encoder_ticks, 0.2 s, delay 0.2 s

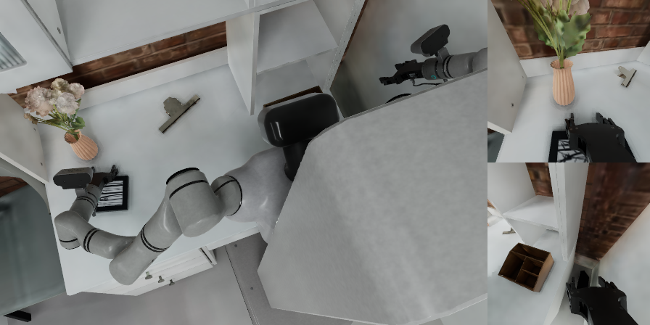R joints -15 84 -35 -109 -97 -107 144, 237 -429 219, 54 20 -82, 36 -93 1, 64. L joints 7 -95 60 52 91 62 -94, 325 487 24, 72 -19 -67, -26 -96 0, 63. Camera -211 203 1203, 32 -12 -94, -35 -94 0
1874,3003,1647,803,948,831,3682,64,2129,968,2736,2639,3080,2750,976,63

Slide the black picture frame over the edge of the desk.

1874,3003,1647,803,948,831,3682,64,2134,965,2726,2611,3065,2757,1016,64
